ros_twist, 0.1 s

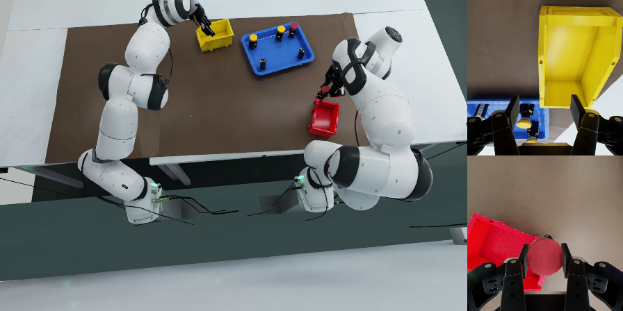R 331 -444 172, 2 30 -95, 100 6 4, 40. L 727 36 137, 10 -45 -89, 97 23 0, 64. Camera -243 -16 1138, 30 -2 -95, -6 -100 0

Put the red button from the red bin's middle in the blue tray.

right_twist: {linear: {x: 0.231, y: 0.116, z: -0.036}, angular: {x: 0.01, y: 0.04, z: -0.12}}
right_gripper: {position: 0.001}
left_twist: {linear: {x: -0.146, y: 0.060, z: 0.034}, angular: {x: 0.00, y: 0.00, z: 0.00}}
left_gripper: {position: 0.087}
